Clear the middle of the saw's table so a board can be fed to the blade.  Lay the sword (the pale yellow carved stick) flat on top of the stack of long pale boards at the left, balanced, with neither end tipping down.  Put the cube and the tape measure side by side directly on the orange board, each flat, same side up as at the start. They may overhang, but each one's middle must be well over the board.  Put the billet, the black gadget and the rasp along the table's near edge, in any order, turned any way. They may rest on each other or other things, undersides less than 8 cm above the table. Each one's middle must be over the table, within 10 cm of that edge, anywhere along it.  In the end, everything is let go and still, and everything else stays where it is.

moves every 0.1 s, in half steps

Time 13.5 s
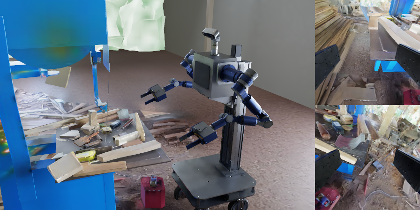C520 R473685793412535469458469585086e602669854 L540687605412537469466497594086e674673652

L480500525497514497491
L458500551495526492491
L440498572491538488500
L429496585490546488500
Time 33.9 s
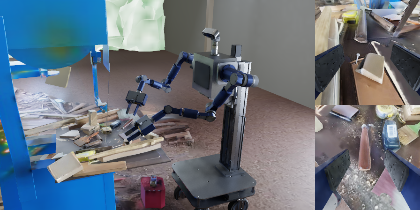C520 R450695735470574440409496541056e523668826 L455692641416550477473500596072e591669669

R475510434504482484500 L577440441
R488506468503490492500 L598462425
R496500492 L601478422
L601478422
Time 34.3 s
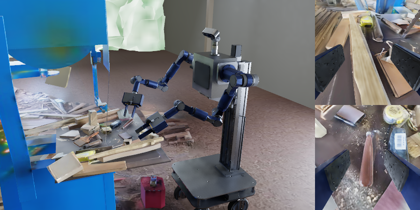C520 R448696728478576440406500535056e516664818 L475683625417550477473499596072e601676664

L601476422
L580482438
L559490454
L528494476
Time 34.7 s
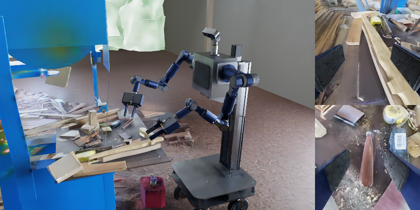C520 R448696728478576440406500535056e516664818 L490679614416550477473499596072e609681657

L507500492
hold
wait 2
R498536493500508500500
R497570486498516499500
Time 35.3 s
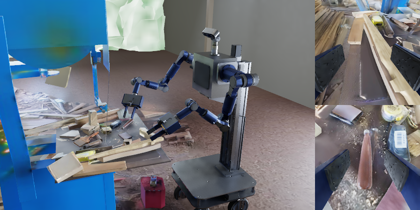C520 R447701728475576441408500539056e518665817 L491679613417550476473500596072e609681657

R498568489498510499500
R498552493
R499526496500500500460
R501506498500500500460
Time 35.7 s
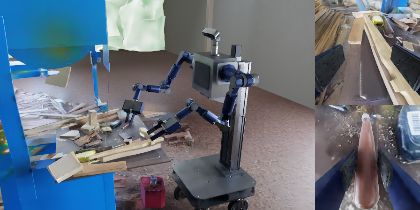C520 R447710727473576441409500541031e522668816 L491679613417550476472500596072e609681657

R500500500500500500467
R500500500500500500470
R500500500500500500470
R500500500500500500470
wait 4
R506472496
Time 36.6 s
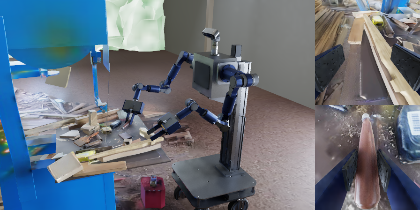C520 R448710726474576441409500541030e522669816 L491679613417550476472500596072e609681657

R512442491500498500490
R548452466500492500490
R584476445500490500490
R592494440500490500490
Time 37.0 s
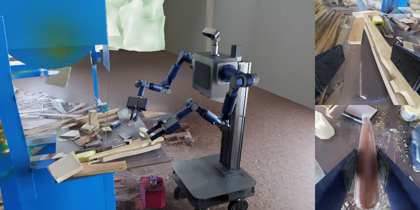C520 R460702718477576440407500536030e523669813 L491679613417550476472500596072e609681657

R589502443500488500490
R564520457500492500490
R542534473500496500490
R519534488
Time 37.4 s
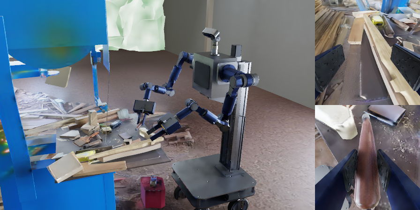C520 R472706710480576439405500532030e529672810 L491679613417550476472500596072e609681657

R506532496
R500518500
R500504500
hold
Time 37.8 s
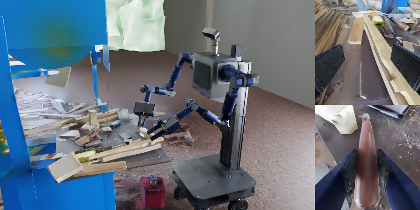C520 R472710710480577439405500532030e531673810 L491679613417550476472500596072e609681657

hold
R500500500500500500517
R500500500500500500517
R500500500500500500511
hold
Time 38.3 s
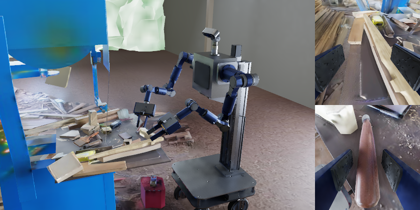C520 R472710710480577439405500532047e530673810 L491679613417550476472500596072e609681657

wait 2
R497462501
R497424503
R449430522503506503514
R405452544508512503514
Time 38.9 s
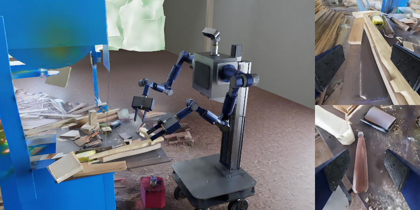C520 R468698712479577440406500533056e525670809 L491679613417550476472500596072e609681657

R387476555509514503500
R381492557509514505500
R381498557508514503500
R381498557508516503500
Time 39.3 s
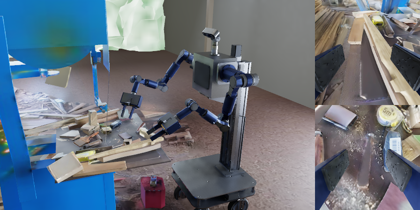C520 R441696725470580449410495544060e514661809 L491679613417550476472500596072e609681657

R407496545507512505500
R430498534506508502500
R464500517
R492498504
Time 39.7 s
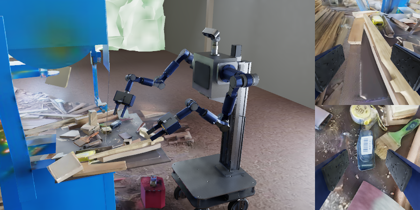C520 R428696731466582453413492548060e509656808 L491679613417550476472500596072e609681657

hold
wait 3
R498534499500494500509
R496568499499488502509
R497566497500494500500
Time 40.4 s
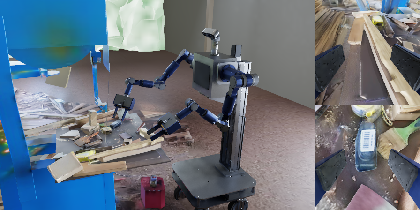C520 R428704731468582452411491544069e510657808 L491679613417550476472500596072e609681657

R498550495
R499526497500500500460
R498504499500500500460
R500500500500500500460
